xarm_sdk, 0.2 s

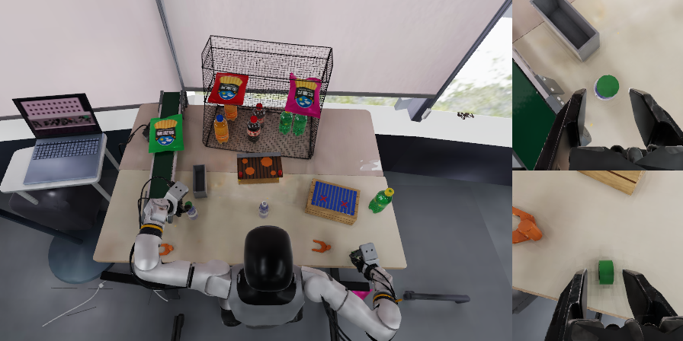R 133 -357 30, 64 15 -75, 24 -97 0, 34. L 297 287 140, 47 -33 -82, -60 -80 -3, 41. Camera -146 44 1126, 51 -2 -86, -1 -100 2
right.set_servo_cartesian([132.6, -357.2, 30.1, 179.6, -41.2, 13.8])
right.set_gripper_position(348)
left.set_servo_cartesian([297.3, 286.8, 140.4, -178.1, -35.1, -38.1])
left.set_gripper_position(426)

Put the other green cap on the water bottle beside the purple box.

right.set_servo_cartesian([134.7, -355.9, 22.2, 179.4, -40.7, 14.3])
right.set_gripper_position(359)
left.set_servo_cartesian([295.7, 285.7, 144.4, -178.5, -35.1, -38.0])
left.set_gripper_position(431)
